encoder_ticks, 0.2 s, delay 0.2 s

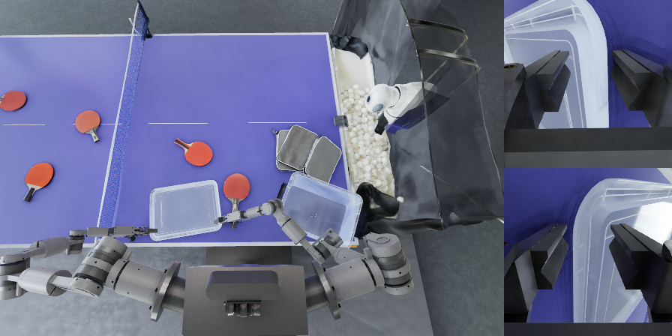R joints 116 -108 -104 -56 43 60 -165, 238 156 31, -8 73 -68, -10 67 73, 37. L joints 110 33 -40 -69 9 -47 68, 190 517 32, 7 -75 -66, -9 66 -75, 37. Camera 43 -22 1448, 34 0 -94, -1 -100 0
3371,820,860,1406,2537,2734,172,37,3300,2423,1589,1265,2154,1508,2825,37

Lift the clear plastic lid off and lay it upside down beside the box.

3374,883,784,1358,2601,2732,228,40,3301,2413,1590,1300,2147,1470,2829,40
